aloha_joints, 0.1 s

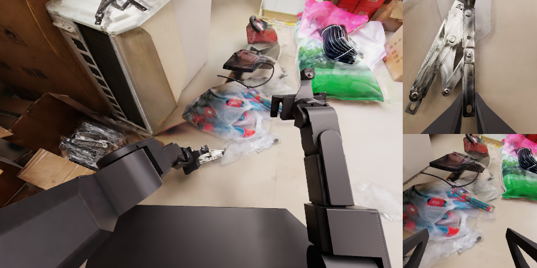R joints -8 9 0 -98 -2 1 50, 609 -262 378, 83 -7 -55, 0 -99 13, 99. L joints 36 6 -58 1 -2 -30 9, 516 27 38, 20 -49 -85, -92 -38 0, 15. Torso joints 299. Base. Camera 220 23 809, 51 -1 -86, 2 -100 2
[0.621, 0.107, -1.005, 0.013, -0.030, -0.515, 0.162, 0.15, -0.140, 0.158, -0.002, -1.714, -0.029, 0.014, 0.864, 0.99, 0.299, 0.000, 0.000, 0.000]

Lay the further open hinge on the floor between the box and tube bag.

[0.621, 0.110, -1.005, 0.013, -0.030, -0.515, 0.160, 0.00, -0.146, 0.160, -0.003, -1.726, -0.031, 0.015, 0.885, 0.99, 0.302, 0.000, 0.000, 0.000]
